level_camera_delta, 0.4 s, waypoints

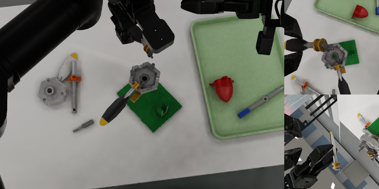R 99 777 452, -99 11 4, -10 -68 -73, 24. L -11 827 397, 8 100 4, -84 9 -53, 30. Camera 1082, 0 96 29, 100 0 0

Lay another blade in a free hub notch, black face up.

R500500500500500500501 L487523514533522535488
